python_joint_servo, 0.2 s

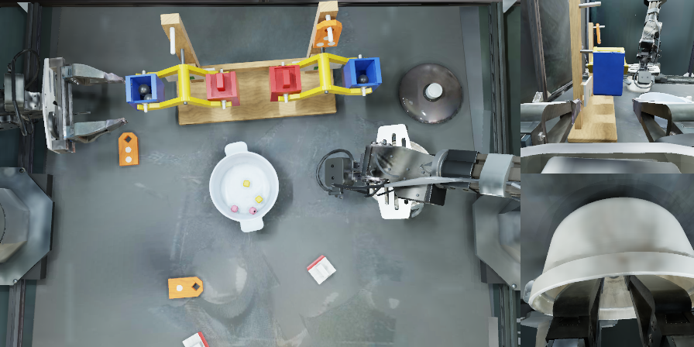R joints -17 12 36 -8 66 -11, 90 -266 18, 1 -45 -89, 100 0 1, 17. L joints 84 24 65 78 -93 -2, 201 231 114, 10 -99 5, -100 -9 3, 59. Camera -2 -9 857, 12 1 -99, 1 -100 -1
right.servo_j([-0.295, 0.210, 0.636, -0.141, 1.158, -0.188])
right.gripper.move(0.017)
left.servo_j([1.466, 0.417, 1.138, 1.365, -1.621, -0.043])
left.gripper.move(0.059)

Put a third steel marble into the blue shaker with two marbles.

right.servo_j([-0.291, 0.197, 0.619, -0.136, 1.187, -0.191])
right.gripper.move(0.000)
